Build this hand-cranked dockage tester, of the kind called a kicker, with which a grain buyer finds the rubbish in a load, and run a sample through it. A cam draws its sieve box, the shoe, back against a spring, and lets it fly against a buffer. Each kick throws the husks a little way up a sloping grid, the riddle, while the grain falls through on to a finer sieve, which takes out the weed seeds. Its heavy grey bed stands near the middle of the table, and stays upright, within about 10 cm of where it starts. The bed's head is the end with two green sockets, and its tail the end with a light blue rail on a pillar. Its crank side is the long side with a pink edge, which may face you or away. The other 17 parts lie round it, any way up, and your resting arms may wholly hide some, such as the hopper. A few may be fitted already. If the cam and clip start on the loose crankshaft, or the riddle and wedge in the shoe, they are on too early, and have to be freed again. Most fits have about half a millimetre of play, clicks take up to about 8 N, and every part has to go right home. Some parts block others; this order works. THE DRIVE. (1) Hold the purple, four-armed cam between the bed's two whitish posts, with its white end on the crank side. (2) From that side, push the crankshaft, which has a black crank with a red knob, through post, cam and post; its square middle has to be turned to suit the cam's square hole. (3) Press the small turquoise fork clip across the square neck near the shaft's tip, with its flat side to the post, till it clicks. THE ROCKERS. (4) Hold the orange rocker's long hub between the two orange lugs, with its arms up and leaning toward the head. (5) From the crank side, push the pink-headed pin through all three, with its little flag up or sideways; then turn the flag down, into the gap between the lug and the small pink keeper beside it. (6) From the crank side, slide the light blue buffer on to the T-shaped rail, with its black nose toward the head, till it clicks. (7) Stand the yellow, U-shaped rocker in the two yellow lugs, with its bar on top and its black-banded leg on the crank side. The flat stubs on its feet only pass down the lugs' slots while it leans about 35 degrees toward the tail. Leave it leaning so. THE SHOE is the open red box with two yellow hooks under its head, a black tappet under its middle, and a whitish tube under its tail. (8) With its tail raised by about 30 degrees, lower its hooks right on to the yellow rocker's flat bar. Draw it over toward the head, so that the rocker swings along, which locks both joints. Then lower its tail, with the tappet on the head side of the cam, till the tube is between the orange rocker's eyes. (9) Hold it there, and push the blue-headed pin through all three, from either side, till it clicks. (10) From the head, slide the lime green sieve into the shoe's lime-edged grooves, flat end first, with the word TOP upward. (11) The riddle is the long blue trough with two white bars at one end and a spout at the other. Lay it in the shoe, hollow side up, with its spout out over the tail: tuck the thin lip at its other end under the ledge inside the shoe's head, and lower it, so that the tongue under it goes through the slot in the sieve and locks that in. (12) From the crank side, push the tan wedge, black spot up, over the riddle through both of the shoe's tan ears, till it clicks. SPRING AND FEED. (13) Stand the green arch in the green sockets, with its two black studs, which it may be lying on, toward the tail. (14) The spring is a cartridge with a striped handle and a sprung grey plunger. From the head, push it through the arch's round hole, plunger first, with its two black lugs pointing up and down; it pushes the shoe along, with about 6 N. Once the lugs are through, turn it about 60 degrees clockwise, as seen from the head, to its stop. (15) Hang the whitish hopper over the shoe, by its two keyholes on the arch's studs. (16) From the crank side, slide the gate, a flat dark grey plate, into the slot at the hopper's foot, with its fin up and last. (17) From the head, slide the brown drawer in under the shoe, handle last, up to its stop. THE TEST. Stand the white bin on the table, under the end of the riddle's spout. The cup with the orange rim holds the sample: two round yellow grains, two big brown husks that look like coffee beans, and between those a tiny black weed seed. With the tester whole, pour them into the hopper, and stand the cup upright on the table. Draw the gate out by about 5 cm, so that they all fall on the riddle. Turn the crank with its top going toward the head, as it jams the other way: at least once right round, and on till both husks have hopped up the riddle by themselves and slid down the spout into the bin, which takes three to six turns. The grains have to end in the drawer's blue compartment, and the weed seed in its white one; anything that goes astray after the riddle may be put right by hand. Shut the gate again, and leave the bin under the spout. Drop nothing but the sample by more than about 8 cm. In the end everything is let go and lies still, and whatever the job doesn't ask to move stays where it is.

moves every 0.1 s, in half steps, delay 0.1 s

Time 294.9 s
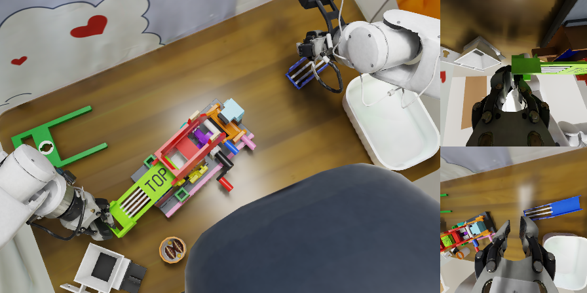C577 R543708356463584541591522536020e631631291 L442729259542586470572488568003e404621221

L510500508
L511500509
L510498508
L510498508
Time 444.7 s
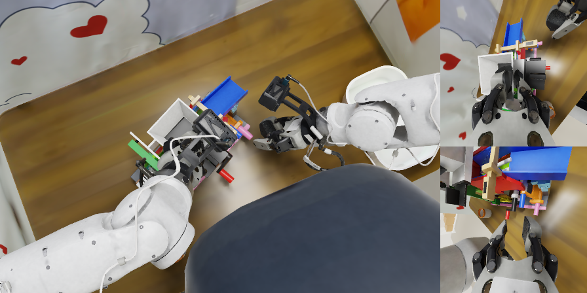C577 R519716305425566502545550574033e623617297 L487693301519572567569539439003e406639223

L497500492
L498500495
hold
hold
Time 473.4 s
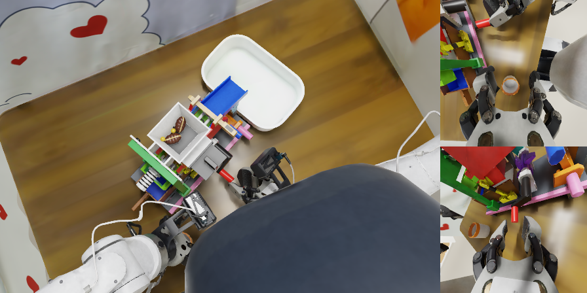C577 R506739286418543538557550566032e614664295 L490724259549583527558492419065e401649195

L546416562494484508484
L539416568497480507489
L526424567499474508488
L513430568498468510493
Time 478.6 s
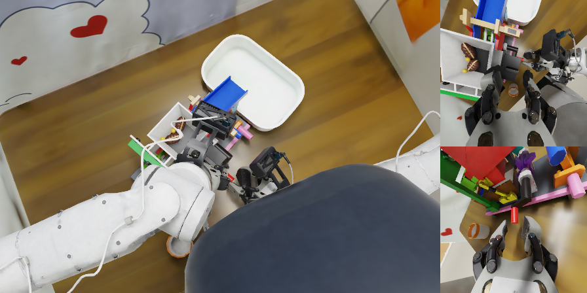C577 R505739287418543538557550566032e613665296 L495697290519590538590500456042e412641233

R484506508 L499510502
R489506506 L500508500
R495502502 L501510503499498502500
L500514504
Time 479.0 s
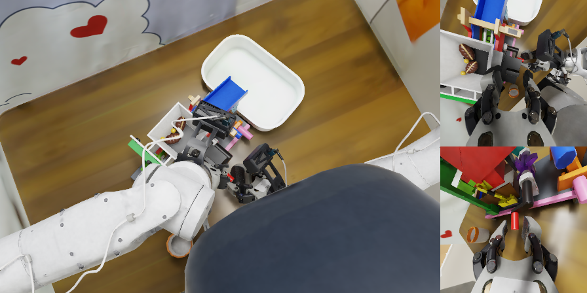C577 R502740288418543538557551565032e611666296 L495699290519590538590500456042e412642233

L500516504
L499512502
L500506500
hold
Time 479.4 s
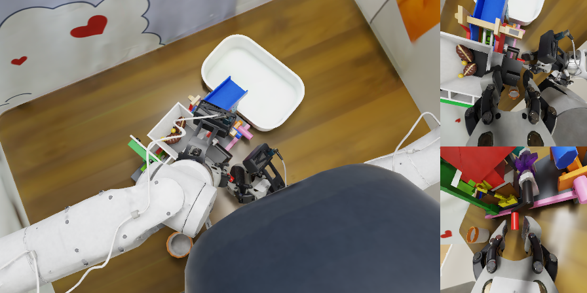C577 R502741288418543538557551565032e611666296 L495701291518591538590500457042e413643233

R500500500500500500468 L500502500502500501460
R500500500500500500468 L500502500502500501460
R500500500500500500482 L502502496500500500470
R500500500500500500485 L501502498500500500470
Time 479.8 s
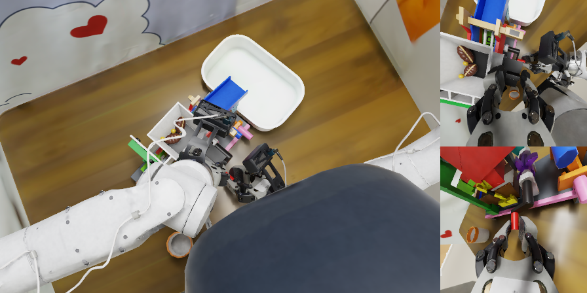C577 R502741288418543538557551565016e611666296 L495701292518590539590501457031e413643233

R500500500500500500485 L501502498500500500470
R500500500500500500485
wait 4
L504500495
L508500490
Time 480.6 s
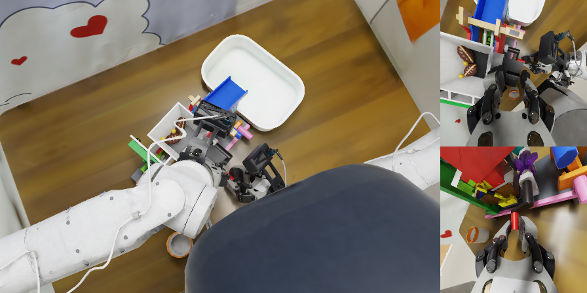C577 R502741288418543538557551565016e611666296 L495701292518590539590501457031e413643234

L511500489
L511500489
L511500489
L508500490
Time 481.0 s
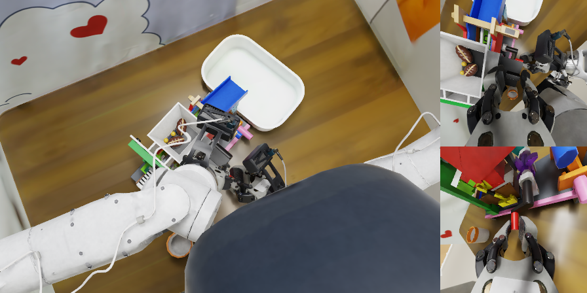C577 R502741288418543538557551565016e611666296 L497701290518590539590501457031e414643234

L510500491
L511500489
L511500489
L510500491
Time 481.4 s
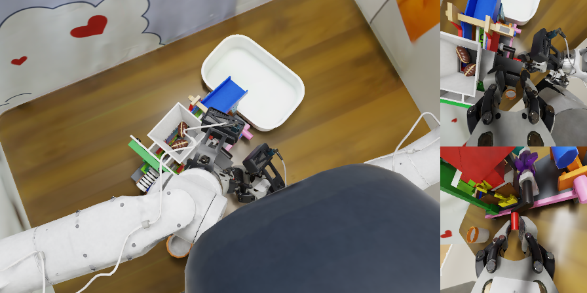C577 R502741288418543538557551565016e611666296 L499701288518590539590501457031e415643235

L511500489
L508500490
L508500490
L511500489
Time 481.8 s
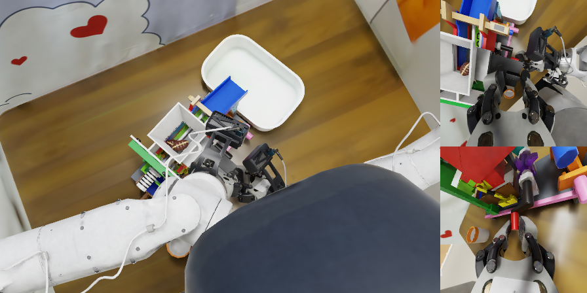C577 R502741288418543538557551565016e611666296 L501701287518590539590501457031e415644236

L511500489
L510500491
L511500489
L508500490
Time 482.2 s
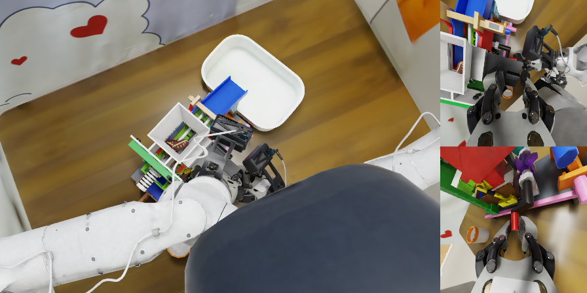C577 R502741288418543538557551565016e611666296 L503701285518590539590501457031e416644237

L508498490
L511498489
L510500491
L504500495
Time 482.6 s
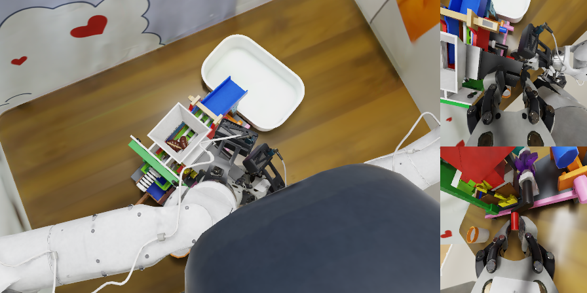C577 R502741288418543538557551565016e611666296 L505701283518590539590501457031e417644238

hold
hold
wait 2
R507516509497500503490 L500498500500500500514
R515532517491500507490 L500498500500500500514
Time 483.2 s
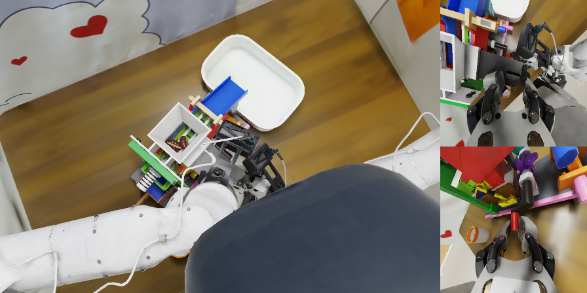C577 R502741288418543537556552565016e611666296 L505702283518590539590501457031e418644238

R525536528491502507490 L500498500500500500512
R531530535491502507490
R537518541491502505490
R542508546493502506490
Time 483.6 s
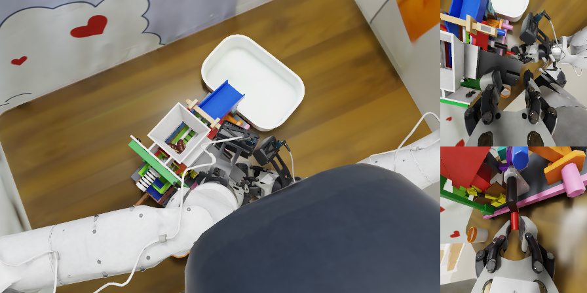C577 R506745292414540533552561560016e614665295 L505702283518590539590501457044e418644238

R537490541492502508490
R530478536492500508490
R523466529490500509490e539472484
R519458523490502509490e540474482
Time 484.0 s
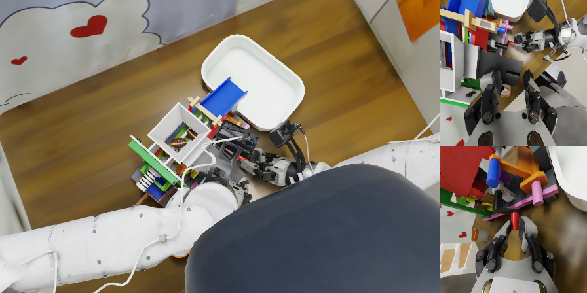C577 R512743300412537531548568555016e620660294 L505702283518590539590501457044e418644238

R508452512492502510490
R501450503492500510490
R490452492495500507490
R485454485
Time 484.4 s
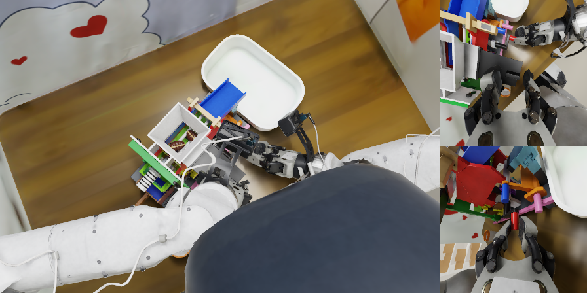C577 R514735301411534529545574551016e626655291 L505701283518590539590501457044e418644238

R476462475
R468468467
R463480459
R455488451
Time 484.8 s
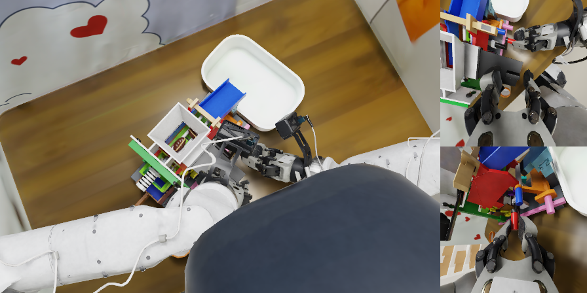C577 R510728298411534531545574550016e626654291 L505701283518590539590501457044e418644238

R461510453
R471522466e476538501
R478534474e477540497
R482542480
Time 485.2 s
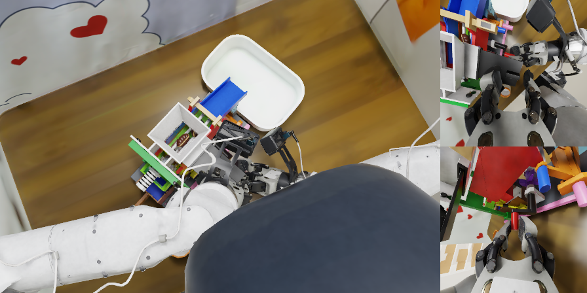C577 R503730290410533529544575550016e621660293 L505701283518590539590501457044e418644238

R492548488
R498550495
R508548508
R514546514
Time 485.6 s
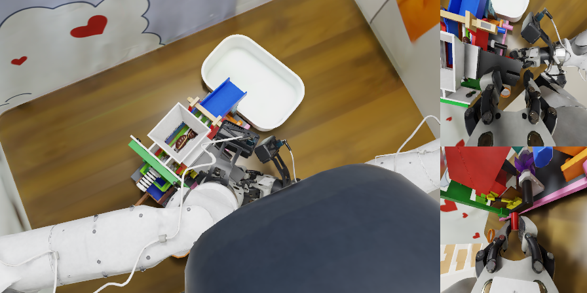C577 R501737288410533529543575550016e617666292 L505701283518590539590501457044e418644238

R522540524
R528534531
R534522538
R537514541
